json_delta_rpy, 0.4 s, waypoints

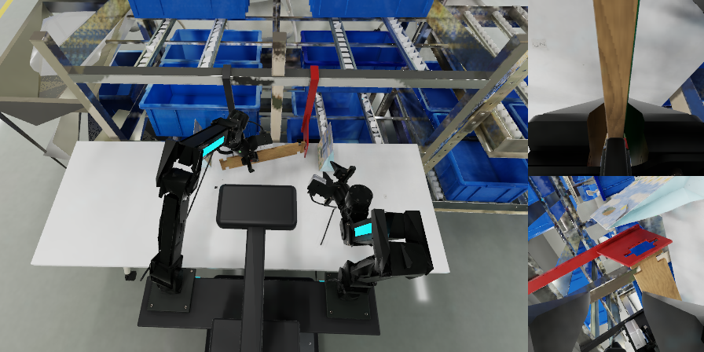R 343 -208 187, 93 27 -24, -32 34 -88, 47. L 435 33 86, 12 -43 -90, 96 26 0, 8. Camera -115 -28 1004, 46 3 -89, 3 -100 -1

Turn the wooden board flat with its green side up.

{"right": {"position": {"x": -3.7, "y": -13.4, "z": 0.9}, "rotation": {"roll": 2.4, "pitch": 1.5, "yaw": -1.2}, "grip": 0.55}, "left": {"position": {"x": 8.4, "y": 2.7, "z": -2.9}, "rotation": {"roll": 0.8, "pitch": -0.7, "yaw": -0.5}, "grip": 0.00}}
